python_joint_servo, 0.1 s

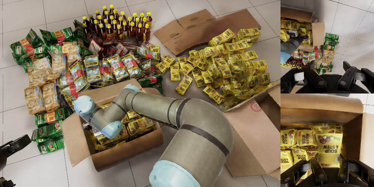R joints 113 -74 117 -133 -91 32, 412 62 288, 0 0 -100, 15 99 0, 63. L joints 72 -128 113 -104 -83 -14, 370 307 664, 49 -2 -87, 2 100 -1, 88. Camera 89 12 1247, 36 -21 -91, -51 -86 0
right.servo_j([1.965, -1.294, 2.041, -2.320, -1.582, 0.558])
right.gripper.move(0.063)
left.servo_j([1.255, -2.229, 1.974, -1.824, -1.441, -0.246])
left.gripper.move(0.088)

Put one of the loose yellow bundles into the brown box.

right.servo_j([1.964, -1.264, 2.058, -2.366, -1.581, 0.557])
right.gripper.move(0.023)
